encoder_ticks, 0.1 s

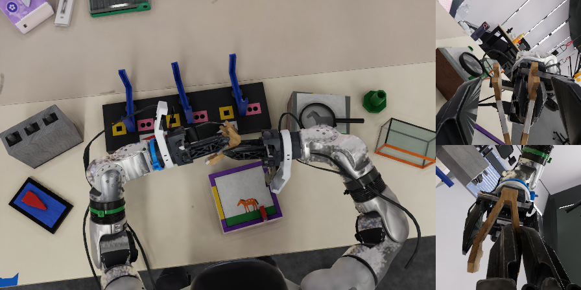R joints -45 -54 22 -1 -95 -50 -48, 276 -24 196, 4 100 -5, -76 6 65, 6. L joints -43 23 4 2 -80 71 -24, 307 -14 208, 20 -98 6, -64 -8 76, 60. Camera 70 17 958, 28 -3 -96, -11 -99 0
1534,1429,2303,2039,972,1483,1506,6,1555,2310,2095,2071,1142,2853,1772,60

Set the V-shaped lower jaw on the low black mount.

1534,1429,2303,2039,972,1483,1506,0,1547,2295,2087,2073,1149,2846,1786,59
